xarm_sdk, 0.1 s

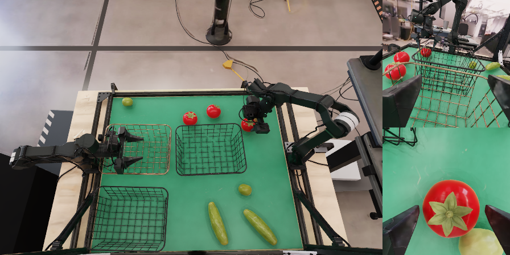R 174 -266 52, -8 27 -96, 99 12 -5, 79. L 13 216 164, 5 -100 -7, -98 -6 17, 80. Camera -309 12 1033, 43 0 -90, -2 -100 -1
right.set_servo_cartesian([173.6, -266.3, 52.3, -177.2, -15.8, 96.1])
right.set_gripper_position(840)
left.set_servo_cartesian([13.0, 215.6, 164.2, 113.8, -79.6, -20.8])
left.set_gripper_position(850)

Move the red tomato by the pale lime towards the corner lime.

right.set_servo_cartesian([172.4, -264.2, 44.2, -177.2, -15.7, 96.1])
right.set_gripper_position(850)
left.set_servo_cartesian([13.0, 215.6, 164.0, 114.0, -79.6, -21.0])
